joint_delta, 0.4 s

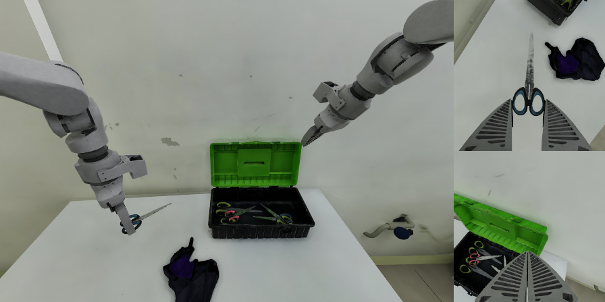R joints 92 -55 -140 -95 118 -52 -2, 630 -258 316, 48 22 -85, 42 -91 1, 0. L joints -98 54 159 -117 -84 59 -24, 414 324 167, 2 -2 -100, -79 -61 -1, 61. Base. Camera 46 26 626, 86 0 -50, -1 -100 -1

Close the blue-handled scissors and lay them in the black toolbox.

L564296463634323452536493 B500500500
